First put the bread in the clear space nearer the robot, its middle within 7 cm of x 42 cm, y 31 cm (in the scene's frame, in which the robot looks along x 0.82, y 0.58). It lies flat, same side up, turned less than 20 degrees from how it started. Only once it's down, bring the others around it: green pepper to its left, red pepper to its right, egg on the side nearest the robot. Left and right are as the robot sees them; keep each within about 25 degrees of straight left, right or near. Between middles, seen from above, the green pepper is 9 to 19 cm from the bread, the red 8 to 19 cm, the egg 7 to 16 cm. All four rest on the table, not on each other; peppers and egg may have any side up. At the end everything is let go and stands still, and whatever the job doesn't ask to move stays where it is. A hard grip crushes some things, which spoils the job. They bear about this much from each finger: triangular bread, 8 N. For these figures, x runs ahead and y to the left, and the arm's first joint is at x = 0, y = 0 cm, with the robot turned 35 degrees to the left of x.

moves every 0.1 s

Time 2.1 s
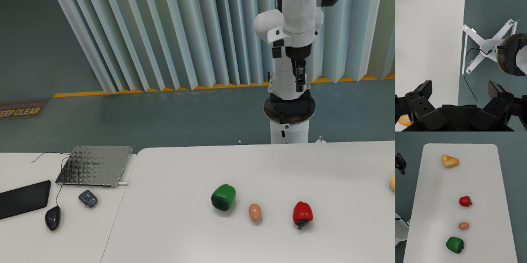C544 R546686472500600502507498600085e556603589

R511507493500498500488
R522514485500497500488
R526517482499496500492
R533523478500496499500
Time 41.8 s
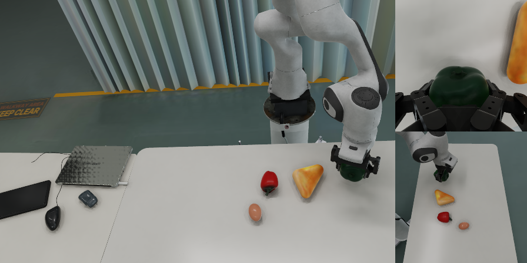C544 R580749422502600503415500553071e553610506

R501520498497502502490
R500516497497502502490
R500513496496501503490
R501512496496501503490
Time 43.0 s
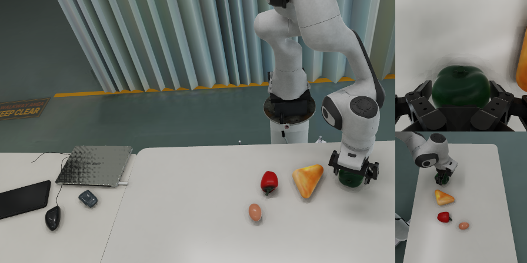C544 R580756422502600503415500553085e553614501

R499498501497501502500
R499498501497501502500
R499499502497501502500
R499499504
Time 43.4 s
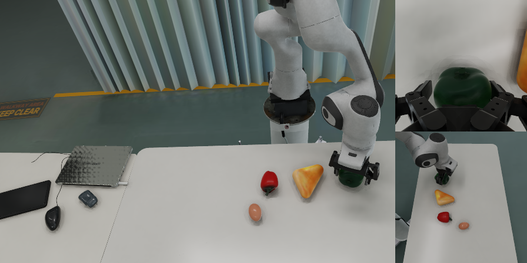C544 R580756421501600501415500553085e553614502

R499499505
R499498504
R499497502
R499498501
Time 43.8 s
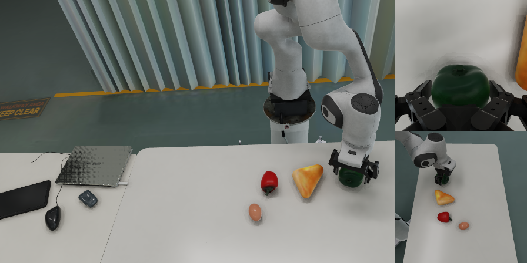C544 R580755422500600500416500554085e554613502

hold
hold
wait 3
R499490499
R498479498
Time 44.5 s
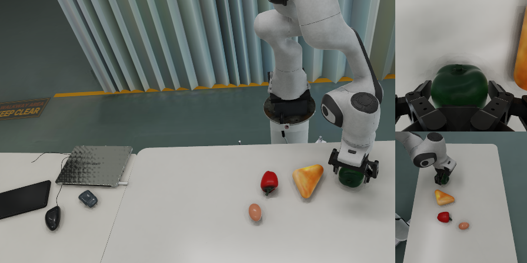C544 R580754422500600499416500554085e554612503

R489467496
R480458496501498500500
R468462496503495500500
R461469496503493499500
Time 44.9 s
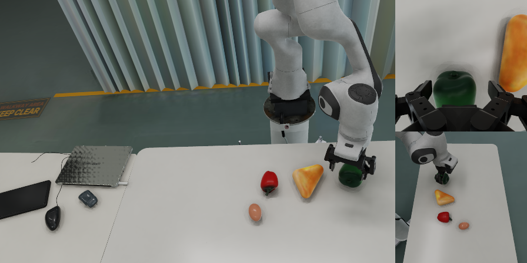C544 R574745419498600497415499553085e553609508

R463479497504492498500
R462489496504491497500
R462495494504490497500
R461497491504489497500
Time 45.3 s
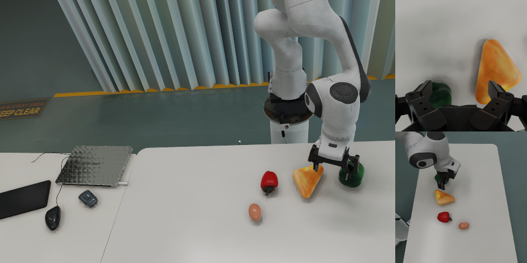C544 R560741417497600497411498546085e549607511

R459498489504488497483
R458499486504487497483
R458501485504487496487
R458503484504486496500
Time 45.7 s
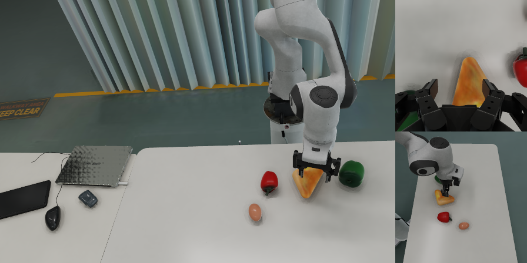C544 R546739415496600497407497536068e545607511

R457505483504486496500
R458505483503486496500
R458506482503486496500
R457506482503486496500
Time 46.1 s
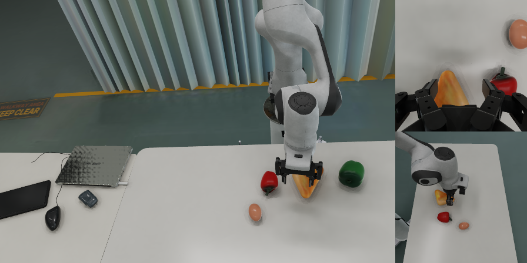C544 R532739411496600497403497525068e540609509

R457505482504486496500
R456505481504487496500
R455505481503487496500
R455506480503487496500
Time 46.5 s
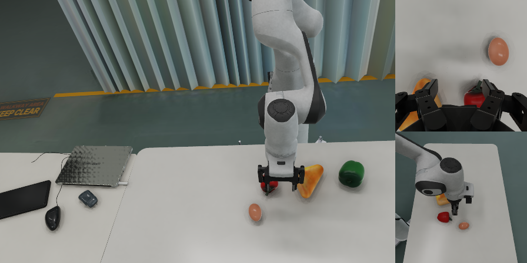C544 R519739408496600498401496514068e535612507

R457508481503488496500
R460509482503489496500
R466509484503491496500
R472509486503492496500
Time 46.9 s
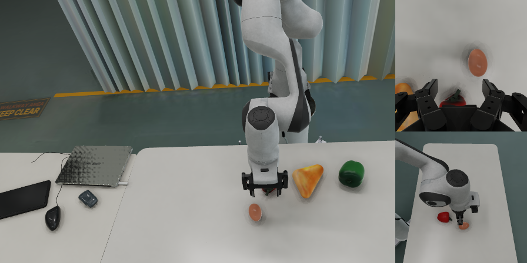C544 R507740404497600498400497506068e530615505

R477508487503493496500
R482509489502494497500
R485509490502494497500
R488510492502495497500
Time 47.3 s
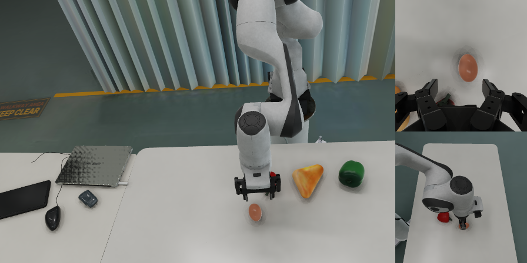C544 R502741402497600498400497502068e528618503

R488510493502495497500
R488510494502496497500
R488510494502496497500
R488510494502496497500
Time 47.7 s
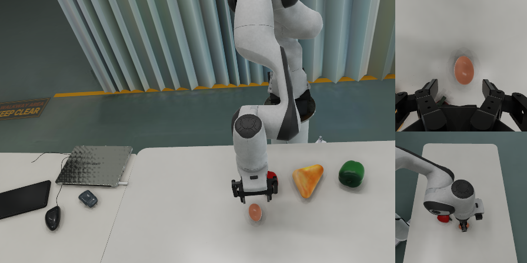C544 R500742402497600498400498501068e526619502

R491508494502496497500
R493507495502496497500
R495505496502497498500
R496505496503497498500
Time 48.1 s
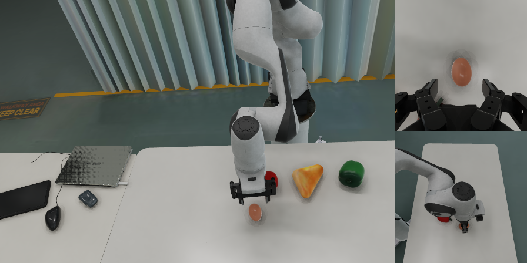C544 R498743401498600498400498500068e526620501

R496504497503497498500
R497504497502497497500
R497504496502498498500
R499504497
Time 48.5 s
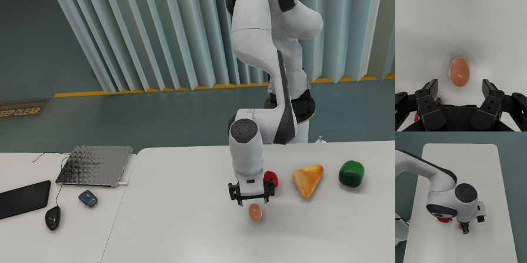C544 R497744401498600500400498498068e525622500

R501502498
R502501498
R502499500
R501498501
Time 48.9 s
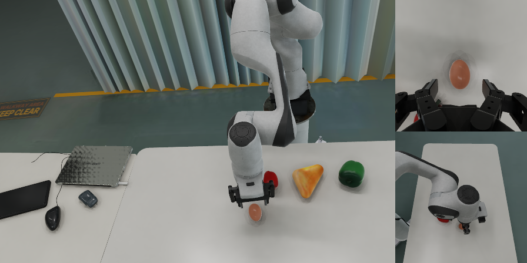C544 R497744400499600501400499498068e524623500

R501498501
R501499502
R501499502
R501499502
R501499502
R501499502
R501499502
R499511498500498500500
R498523494500496500500
R498535494500496500500
R497543493499497500500
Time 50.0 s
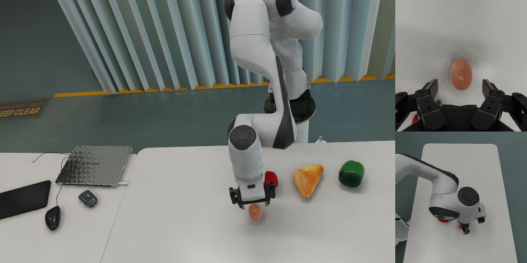C544 R498749401501600502400501496068e523625498

R495542491
R494537490497499501500
R493528489497499502500
R493521489497499502500
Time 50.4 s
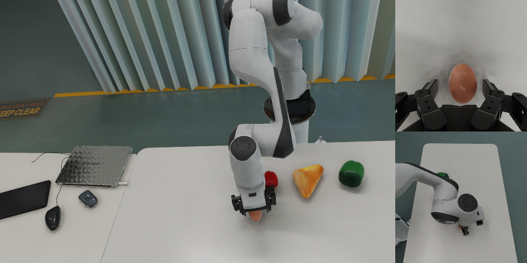C544 R499758401502600502400502495068e521629495

R495510494498499503500
R497503499498499503500
R497500499498499503460
R497500499498499503460
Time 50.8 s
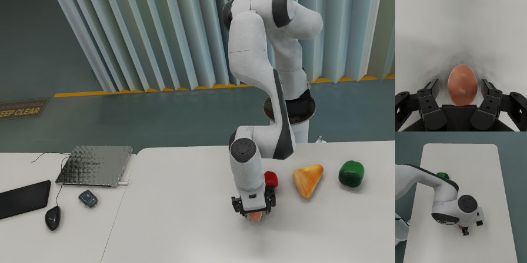C544 R499760401502600502400502495060e521630495

R497500499498499503460
R497500499498499503460
R497500499498499503460
R497500500498499502461
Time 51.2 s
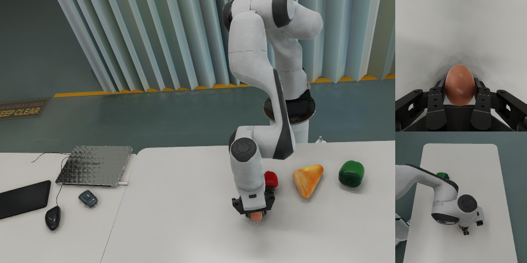C544 R498760400501600501400501494040e521630495

R499500501499500502461
R500500502500500501461
hold
hold
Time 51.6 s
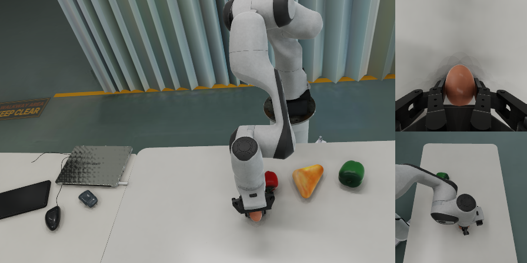C544 R498760401500600500400500494039e521630495

hold
hold
R500494500
R500489500
R500478500
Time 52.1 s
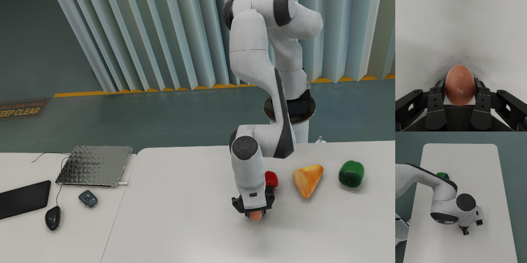C544 R498759400499600500400499494039e522629495

R500468500
R501456502
R503448503
R505460504
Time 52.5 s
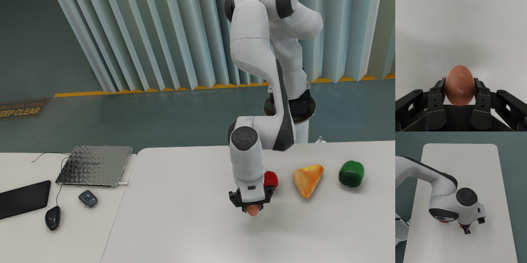C544 R496748399497600499400497493039e524625498

R507474505501501497490
R507490506501501496490
R507499505502501495490
R507501504502501495490
